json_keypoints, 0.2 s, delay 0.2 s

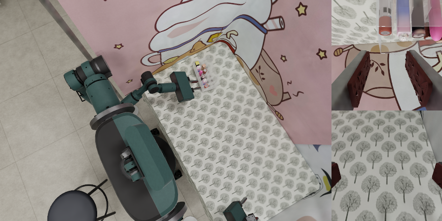R 325 -418 152, 78 0 -62, -1 -100 -2, 86. L 426 225 127, 83 -16 -53, 19 98 0, 31. Camera 102 -17 1160, 10 19 -98, 88 -48 0
{"right": {"points": [231.3, -417.8, 226.4, 326.2, -364.7, 153.1, 324.7, -470.7, 151.1]}, "left": {"points": [325.9, 244.7, 190.6, 430.6, 250.5, 126.8, 420.9, 200.0, 127.0]}}

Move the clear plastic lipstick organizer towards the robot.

{"right": {"points": [232.4, -419.8, 226.6, 327.5, -366.8, 153.3, 325.8, -472.8, 151.3]}, "left": {"points": [352.4, 230.9, 177.5, 456.9, 237.7, 113.4, 447.4, 186.5, 113.7]}}
